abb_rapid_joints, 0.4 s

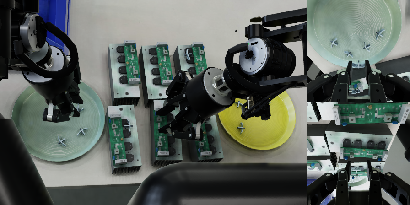R joints 94 -6 -25 86 83 -25 -13, 286 29 96, -3 40 -92, -100 -6 1, 34. L joints -94 30 51 -83 -60 -6 32, 323 201 76, -6 -32 -95, 97 -26 3, 25. Camera -4 201 850, 39 -18 -90, -6 -98 17
T_ROB_R: MoveAbsJ [93.8,-5.8,-25.4,86.3,82.8,-25.1,-13.3], vmax, fine, tool0;
T_ROB_R: g_MoveTo 33.6;
T_ROB_L: MoveAbsJ [-94.0,29.6,50.9,-82.7,-59.7,-6.0,32.3], vmax, fine, tool0;
T_ROB_L: g_MoveTo 25.1;

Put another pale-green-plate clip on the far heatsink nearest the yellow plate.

T_ROB_R: MoveAbsJ [93.5,-23.5,-32.0,98.4,76.3,-21.7,-12.4], vmax, fine, tool0;
T_ROB_R: g_MoveTo 32.8;
T_ROB_L: MoveAbsJ [-96.6,17.6,42.2,-80.0,-75.7,7.2,28.2], vmax, fine, tool0;
T_ROB_L: g_MoveTo 0.0;
